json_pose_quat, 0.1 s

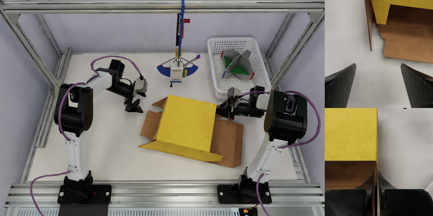R 349 -222 70, 24 96 -18, 97 -24 0, 2. L 392 96 68, -7 -82 -56, -100 9 -1, 82. Camera -167 1 954, 51 1 -86, 0 -100 -1
{"right": {"position": [0.349, -0.222, 0.070], "rotation": [0.396, -0.605, -0.472, -0.506], "gripper": 0.002}, "left": {"position": [0.392, 0.096, 0.068], "rotation": [0.343, 0.595, -0.654, 0.317], "gripper": 0.082}}

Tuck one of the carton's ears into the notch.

{"right": {"position": [0.347, -0.221, 0.065], "rotation": [0.400, -0.610, -0.469, -0.497], "gripper": 0.000}, "left": {"position": [0.395, 0.090, 0.066], "rotation": [0.348, 0.594, -0.657, 0.307], "gripper": 0.084}}
